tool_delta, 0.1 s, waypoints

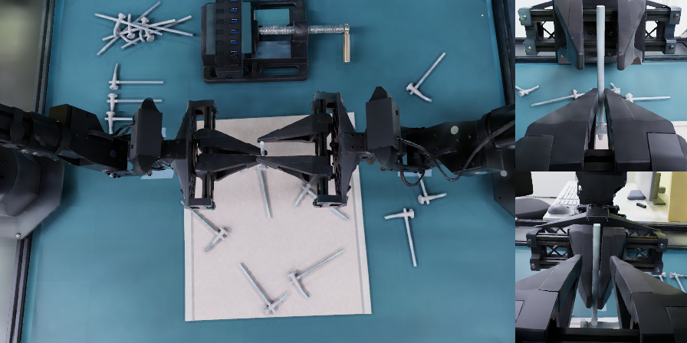R -4 584 162, -100 -4 0, 0 0 100, 20. L -20 614 161, 100 -2 0, 0 0 -100, 2. Camera 784, -3 97 22, 100 3 0

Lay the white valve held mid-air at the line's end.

R500500500499500500501 L500498498501500500498
